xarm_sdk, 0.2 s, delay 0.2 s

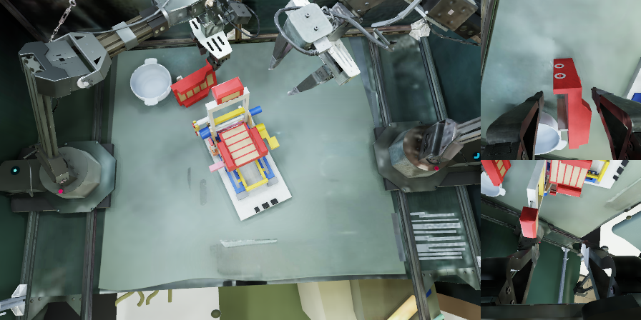R 69 -69 376, -23 59 -77, -86 -50 -13, 49. L 288 83 115, -1 2 -100, -87 -49 0, 55. Camera -204 20 861, 26 -1 -97, -6 -100 -1
right.set_servo_cartesian([69.3, -68.7, 375.9, -170.7, 38.7, -53.7])
right.set_gripper_position(665)
left.set_servo_cartesian([288.4, 82.7, 114.6, -180.0, 1.5, -60.4])
left.set_gripper_position(746)

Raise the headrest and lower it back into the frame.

right.set_servo_cartesian([92.2, -17.0, 347.3, -177.2, 43.0, -62.8])
right.set_gripper_position(677)
left.set_servo_cartesian([290.3, 81.8, 125.7, -179.8, 0.4, -60.5])
left.set_gripper_position(754)
